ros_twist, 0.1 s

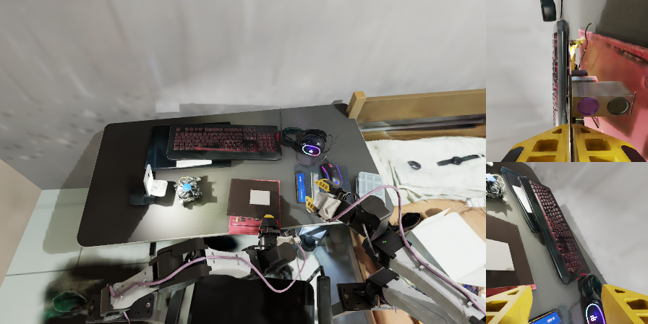R 265 -217 234, 73 66 -16, 57 -46 68, 50. L 257 -87 59, 98 -9 -19, -18 6 -98, 2. Camera -115 -6 972, 56 0 -83, -4 -100 -3

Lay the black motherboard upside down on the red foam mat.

right_twist: {linear: {x: 0.000, y: 0.000, z: 0.000}, angular: {x: 0.00, y: 0.00, z: 0.00}}
right_gripper: {position: 0.050}
left_twist: {linear: {x: -0.001, y: -0.003, z: -0.023}, angular: {x: 0.00, y: 0.00, z: 0.00}}
left_gripper: {position: 0.000}
